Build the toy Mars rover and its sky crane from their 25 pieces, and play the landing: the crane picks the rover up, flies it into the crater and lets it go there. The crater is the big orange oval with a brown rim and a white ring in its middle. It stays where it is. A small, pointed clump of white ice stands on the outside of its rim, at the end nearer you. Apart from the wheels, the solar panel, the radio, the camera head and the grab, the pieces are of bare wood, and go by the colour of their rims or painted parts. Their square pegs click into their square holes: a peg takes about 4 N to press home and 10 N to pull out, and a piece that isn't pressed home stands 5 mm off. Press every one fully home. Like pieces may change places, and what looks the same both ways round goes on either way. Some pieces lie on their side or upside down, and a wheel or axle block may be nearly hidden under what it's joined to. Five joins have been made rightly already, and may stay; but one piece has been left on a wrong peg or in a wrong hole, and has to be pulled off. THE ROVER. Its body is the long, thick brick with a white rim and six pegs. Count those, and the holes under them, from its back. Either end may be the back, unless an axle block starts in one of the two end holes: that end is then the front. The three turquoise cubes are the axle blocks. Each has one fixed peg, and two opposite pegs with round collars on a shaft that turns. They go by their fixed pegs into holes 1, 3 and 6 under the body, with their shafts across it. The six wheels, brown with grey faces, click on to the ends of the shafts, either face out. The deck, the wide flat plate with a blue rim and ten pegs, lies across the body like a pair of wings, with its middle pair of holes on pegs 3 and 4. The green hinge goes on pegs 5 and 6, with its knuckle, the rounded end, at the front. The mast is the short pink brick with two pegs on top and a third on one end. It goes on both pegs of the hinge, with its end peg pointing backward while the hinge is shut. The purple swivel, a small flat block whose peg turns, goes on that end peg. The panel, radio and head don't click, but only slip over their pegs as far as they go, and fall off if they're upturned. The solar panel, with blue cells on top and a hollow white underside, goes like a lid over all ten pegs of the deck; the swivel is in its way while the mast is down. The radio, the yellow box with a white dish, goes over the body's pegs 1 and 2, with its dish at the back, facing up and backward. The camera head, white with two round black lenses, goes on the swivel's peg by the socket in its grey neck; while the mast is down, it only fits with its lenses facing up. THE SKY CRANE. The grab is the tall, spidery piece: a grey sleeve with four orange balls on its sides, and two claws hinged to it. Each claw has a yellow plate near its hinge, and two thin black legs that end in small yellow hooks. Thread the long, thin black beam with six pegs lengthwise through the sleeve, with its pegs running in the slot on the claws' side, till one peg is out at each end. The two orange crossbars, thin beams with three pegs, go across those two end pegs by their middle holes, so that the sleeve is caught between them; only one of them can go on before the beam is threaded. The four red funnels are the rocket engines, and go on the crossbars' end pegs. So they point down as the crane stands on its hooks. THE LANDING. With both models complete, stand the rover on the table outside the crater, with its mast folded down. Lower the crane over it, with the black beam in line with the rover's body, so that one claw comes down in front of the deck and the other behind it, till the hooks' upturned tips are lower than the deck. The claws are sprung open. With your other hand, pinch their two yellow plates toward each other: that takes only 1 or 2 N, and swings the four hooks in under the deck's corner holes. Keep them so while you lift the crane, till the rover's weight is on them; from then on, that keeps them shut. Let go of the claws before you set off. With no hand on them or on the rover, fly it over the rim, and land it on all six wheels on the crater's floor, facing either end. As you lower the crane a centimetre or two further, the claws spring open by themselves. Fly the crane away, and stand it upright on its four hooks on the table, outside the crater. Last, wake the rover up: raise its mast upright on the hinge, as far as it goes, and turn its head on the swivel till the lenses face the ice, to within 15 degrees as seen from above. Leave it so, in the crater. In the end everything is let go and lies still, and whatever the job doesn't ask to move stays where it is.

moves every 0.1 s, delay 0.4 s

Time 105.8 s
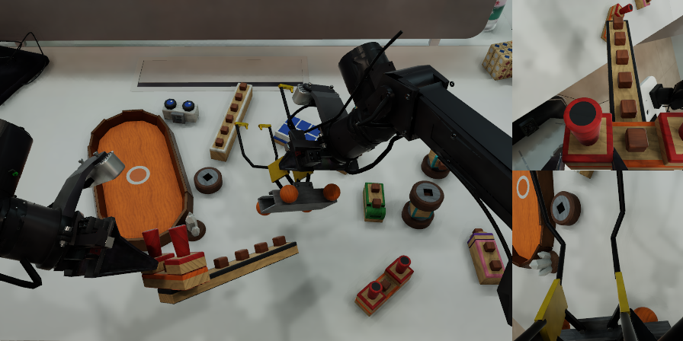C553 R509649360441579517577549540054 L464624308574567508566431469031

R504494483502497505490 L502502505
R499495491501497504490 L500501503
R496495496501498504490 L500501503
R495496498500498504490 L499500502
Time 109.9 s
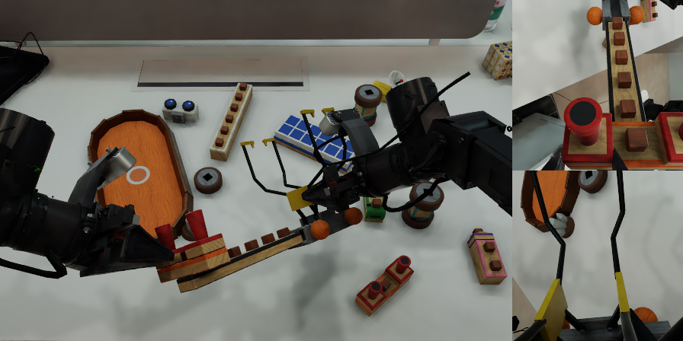C553 R516647347432571519567550556054 L468625310573568509568429483031

L501500502
L499500504501499500490
L499500502
L501501499
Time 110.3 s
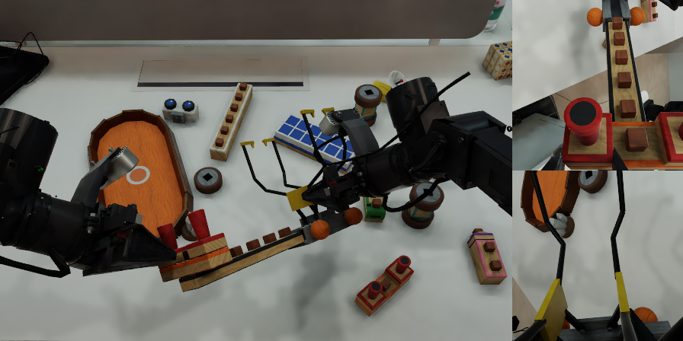C553 R516647347432571519567550556054 L469626310573568509568429483031

L502501500
L502500503
L502501504
L503502504
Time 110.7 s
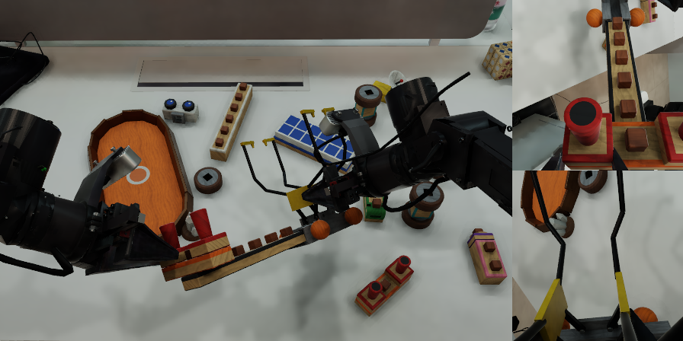C553 R516647347432571519567550556054 L469626311573567509568429483031

L503502504
L503502505
L501502504
L500501502
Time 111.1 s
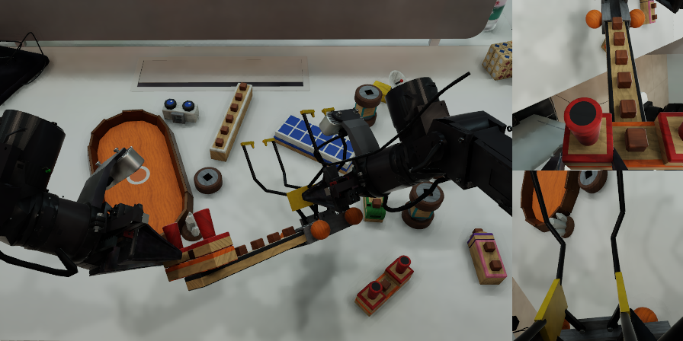C553 R516647347432571519567550556054 L470627311573567509568428483031

hold
hold
L507505507
L514511513
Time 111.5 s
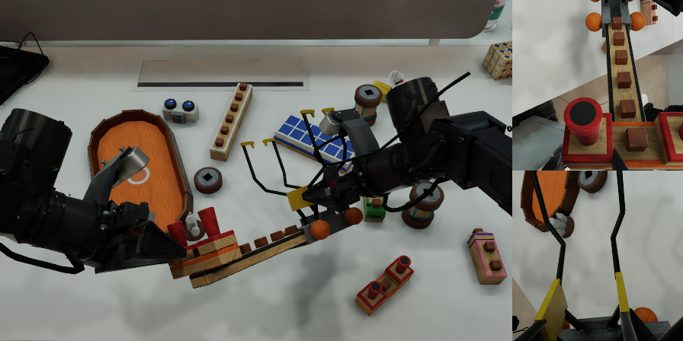C553 R516647347432571519567550556054 L471627312573567509568429483031

L521516519
L524517522
L525518523
L525517523501500500490
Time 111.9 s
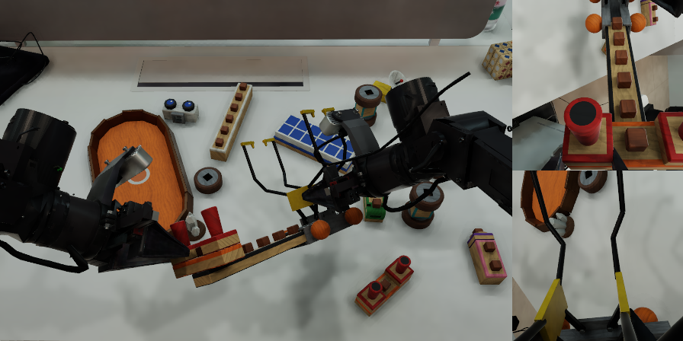C553 R516647347432571519567550556054 L473629314573568509568429483031

L525516522
L525517522
L524516521
L523515521
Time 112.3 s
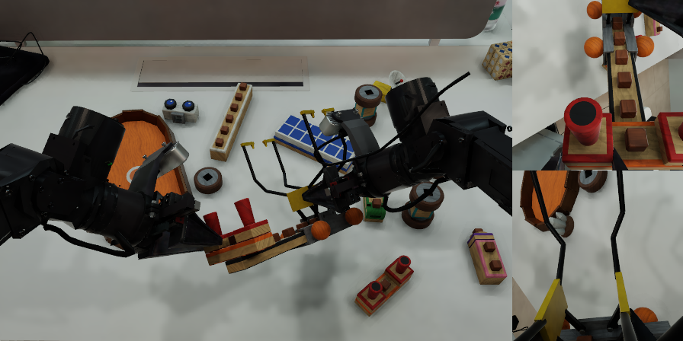C553 R516647347432571518567549556054 L483636322573567509568428483031

L518511516
L513508512
L508504508
L506503506
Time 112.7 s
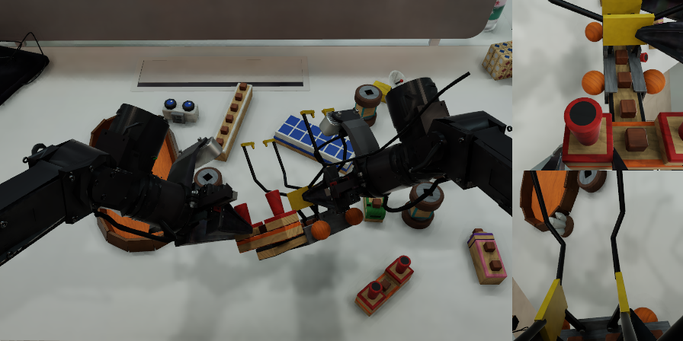C553 R516647347432571518567549556054 L491642329573567509568428482031

L504502505
L503501504
L499499502
R498499499 L495498500
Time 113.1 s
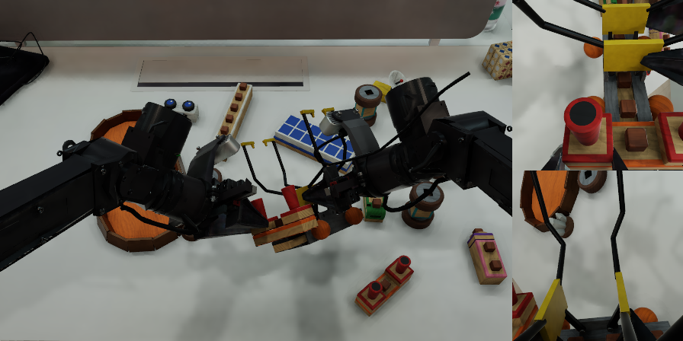C553 R516647347432571519567549556054 L495646333573567509568428483031

R498499499 L495498500
L496498500
L498498500
L498498500
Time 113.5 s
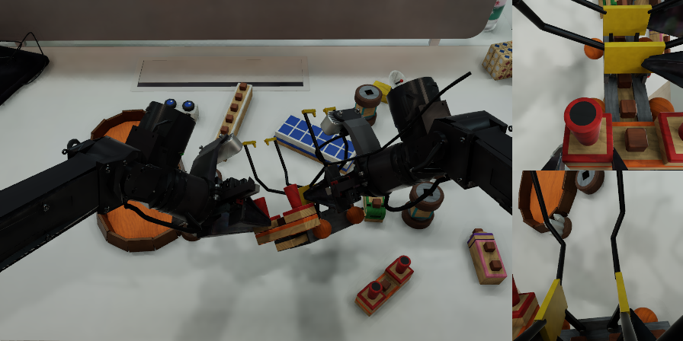C553 R517647348432571519567549555054 L496646333574567509568428483031

L498498500
L498499500
L498499501
hold
hold
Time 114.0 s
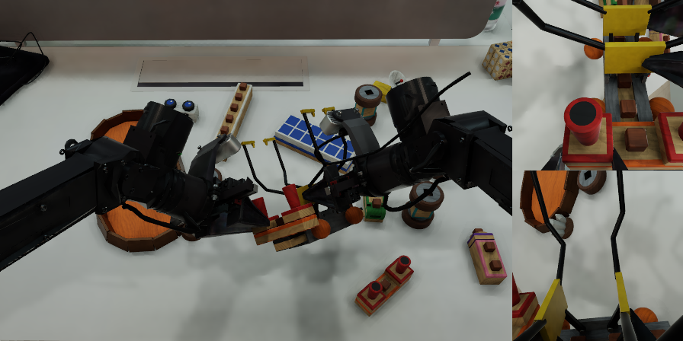C553 R516646347432571519567550556054 L495646333574567509568428483031

hold
hold
hold
hold
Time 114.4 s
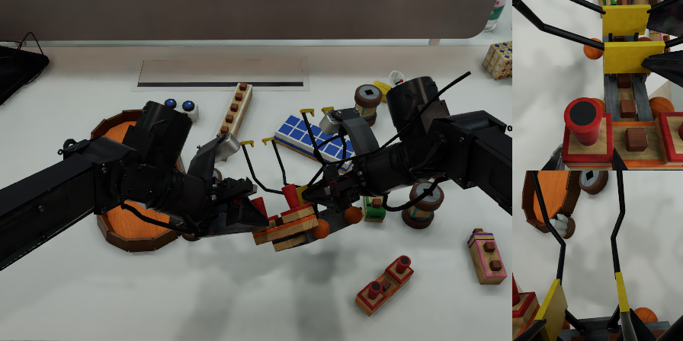C553 R516646347432571519566550556054 L495645333573567509568429482031

R502501500 L499500501500499500514
R502502500 L498501502500499500513
R502502500 L499501501500499500510
hold
R498491505503501499490 L493494499
R495480509505500499490 L486486498
R491460518510500500490 L474478495501500500500
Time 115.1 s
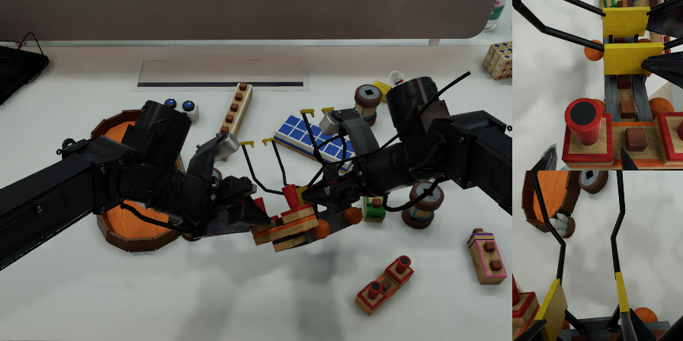C553 R516646347432571518567550556054 L495645333573568510568429482042

R487447523513499502490 L468473493502500500500
R485439526515499502490 L458477489507498503500
R485436527515500502490 L452483486511495506500
R486442526515501500490 L451488485513494508500
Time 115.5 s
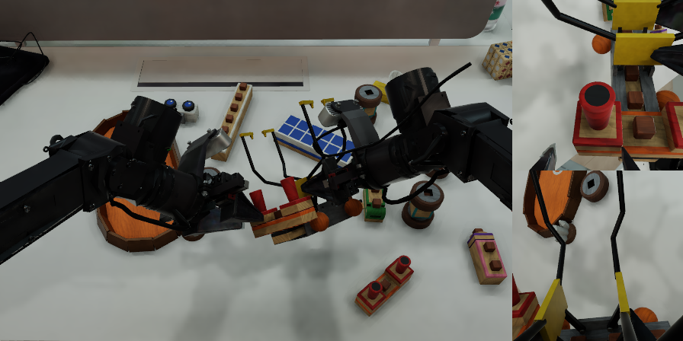C553 R514639351432570523567546558054 L490641333572568512569430482043

R487447524516503499490 L454490488513493509500
R490463521518507495490 L462493490510494508500
R492473519520512492490 L468495492508495508500
R494483520525519490490 L478498494505496506500
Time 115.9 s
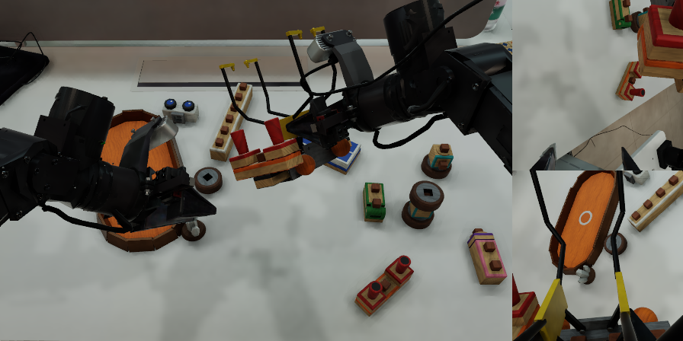C553 R509618360429562534565537567054 L474633330568569523573435479043

R496482520531525489490 L484499495503497504500
R497482521534530492490 L492502497
R498481522536533495490 L497503499
R500480522534536500490 L500504499
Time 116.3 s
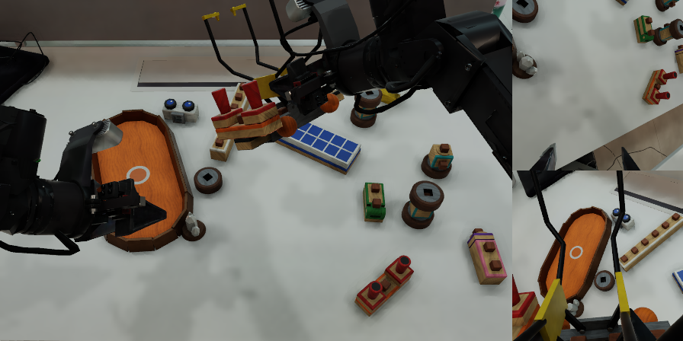C553 R504608366438559552572518567054 L461628326559571539580446476043

R502478521533539504490 L500504499
R504479518530540509490 L500504500
R506486514526541512490 L500503500
R510495506519535512490 L500503500
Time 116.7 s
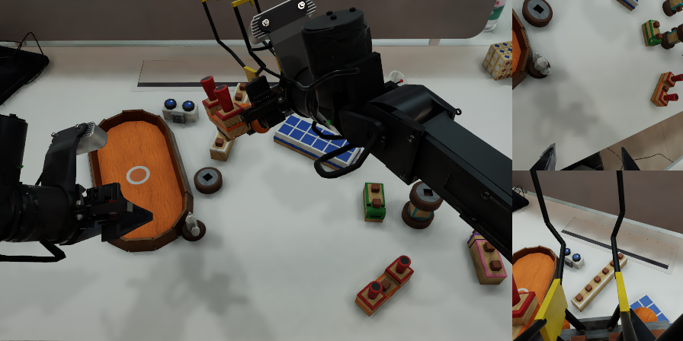C553 R499608372470537588591484538054 L458627325557571542582448477043

R512501500515530513490 L501502500
R516516492511521511490
R517532486509515509490
R517549481506509506490
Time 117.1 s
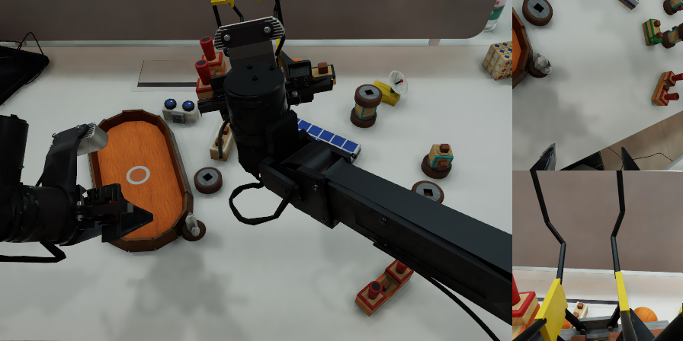C553 R496608377509509599599485492054 L458628325556571541582448477043

R516558479505506505490
R517560477505504505490
R517559477505504506490
R516553479505504506490
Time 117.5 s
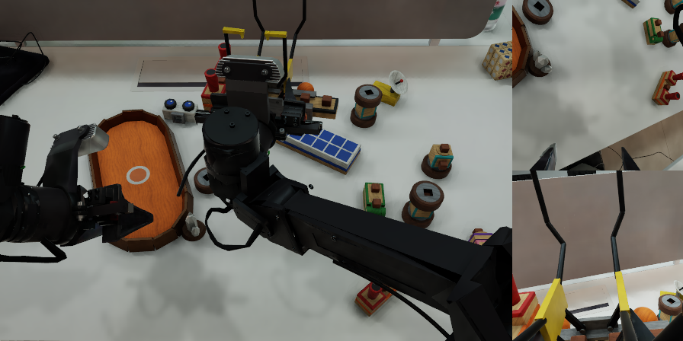C553 R500619375525502597597493475054 L458628325556572541582448477043

R515549481504504505490
R512539486504504505490
R509533491504504505490
R506522495504503505490
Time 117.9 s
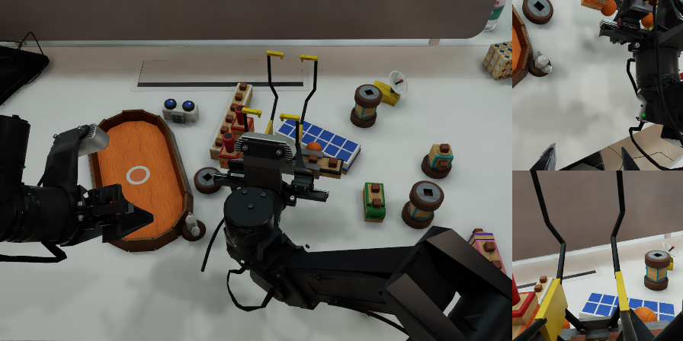C553 R504644367527501596596495473054 L458628325556572541582448477043

R505515497503503504490
R505504498503503504490
R505501498501503502490
R505500498
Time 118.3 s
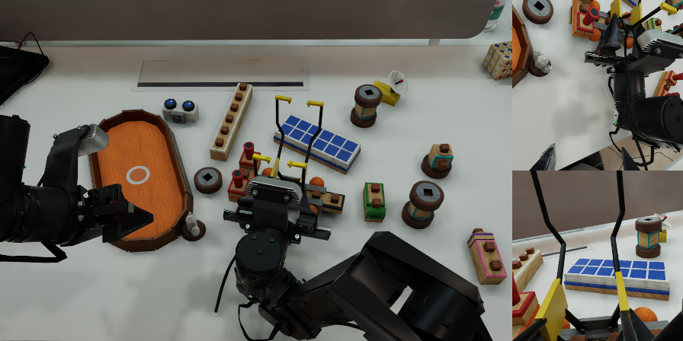C553 R507662363527500596596497473054 L458628325556572541582448477043

R505501498
R505501498500503501535
R504501498500503501535
R504500498500502501525
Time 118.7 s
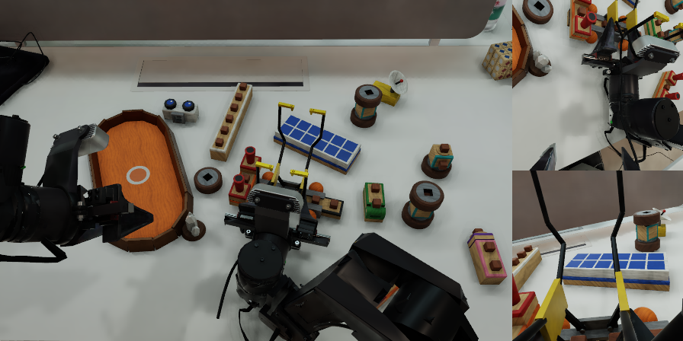C553 R507663363528498596596500472054 L458628325556572541582448477043

R503500499500501500506
R502501499
hold
hold
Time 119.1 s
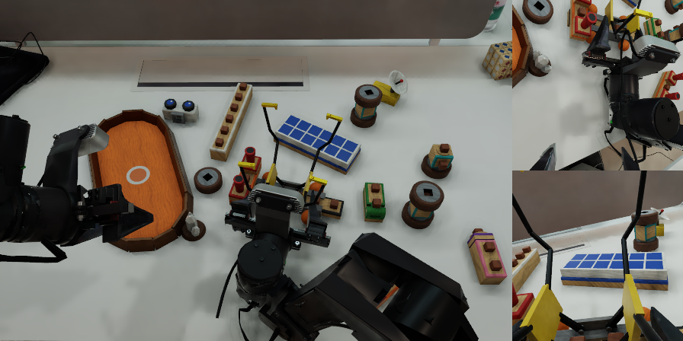C553 R508663363529498596596501471084 L458628325556572541582448477043

hold
hold
hold
hold
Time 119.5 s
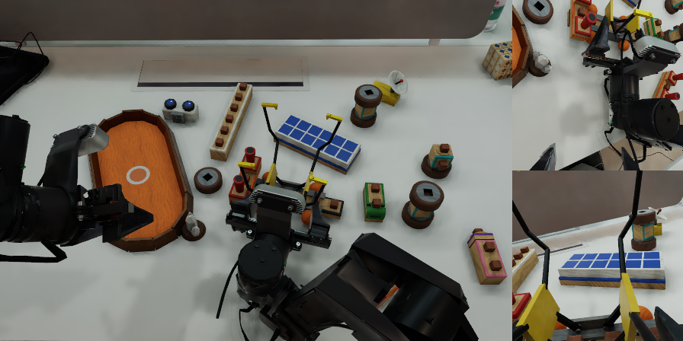C553 R508663362530498595595501470087 L458628325556572541582448477043

R497500489
R493500479500501499500
R487499464
R485498456500499499500
R492492459499494497460
R498486466499489495460
R510475475498483492473
R516469478496477488492
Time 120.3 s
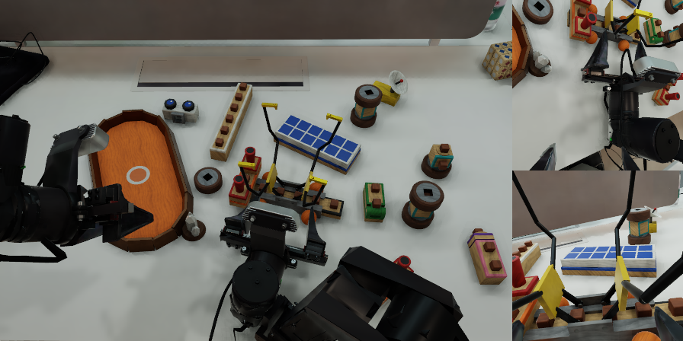C553 R505664353530498595595499470087 L458628325556572541582448477043

R521466478493471485500
R524470476491469483500
R527484472487468483500
R528497469484468482500
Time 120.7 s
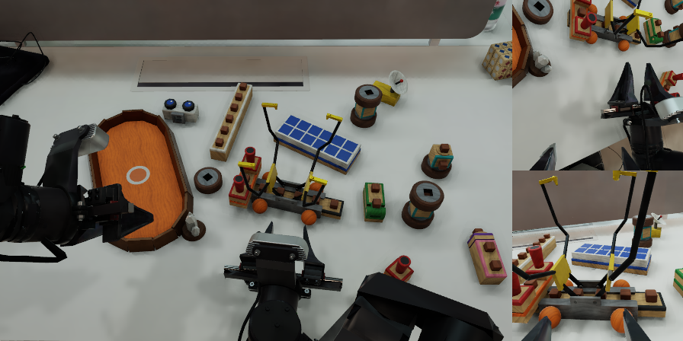C553 R507657340515499599598491485048 L458628325556572541582448477043

R531510466479470484500
R532517463476473487500
R531531463475479492500
R529541464474483496500
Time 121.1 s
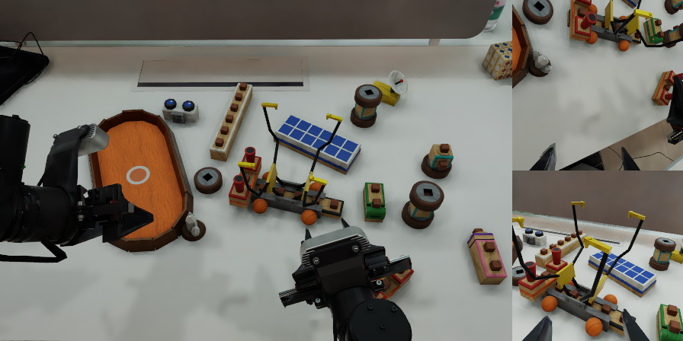C553 R520643331479509597594475523047 L458628325556572541582448477043

R525547468477488500500
R521547471481491504500
R516541477485495506500
R513532481488497507500
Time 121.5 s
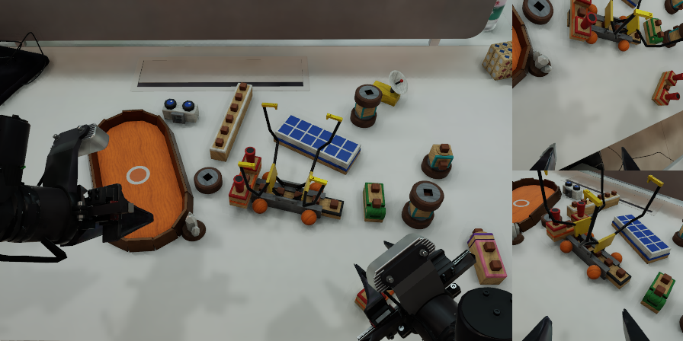C553 R534646319455534583580474554047 L458628325556572541582448477043

R508521487492498507500
R505515490494499506500
R501507494497498503500
R499503497
